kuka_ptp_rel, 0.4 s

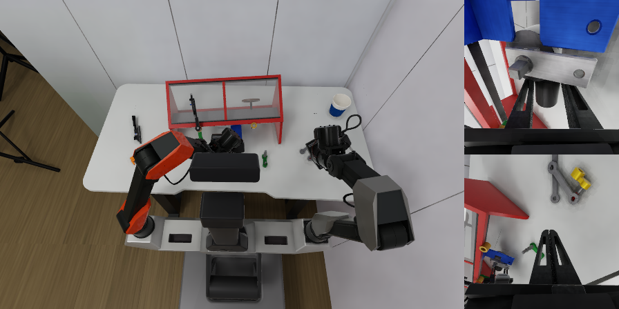R joints 10 76 -39 18 -5 68, 250 -294 126, 62 2 -79, -67 -52 -54, 0. L joints -53 122 -64 -5 35 46, 343 50 35, 77 -5 -64, -64 -7 -76, 32. Camera -194 -37 892, 48 3 -87, 4 -100 -2

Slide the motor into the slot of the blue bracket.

L: PTP_REL {A1 -1.17, A2 2.05, A3 -4.41, A4 3.00, A5 0.66, A6 -1.11}
L: GRIP(0.0)
